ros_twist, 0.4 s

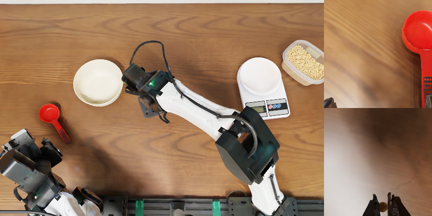R 311 60 73, 19 -1 -98, 32 -94 7, 5. L 164 410 115, 59 44 -67, 60 -80 0, 58. Camera 27 36 894, 32 1 -95, 1 -100 -1

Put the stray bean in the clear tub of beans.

right_twist: {linear: {x: 0.078, y: -0.257, z: 0.053}, angular: {x: -0.01, y: -0.02, z: -0.37}}
right_gripper: {position: 0.001}
left_twist: {linear: {x: 0.000, y: 0.000, z: 0.000}, angular: {x: 0.00, y: 0.00, z: 0.00}}
left_gripper: {position: 0.058}
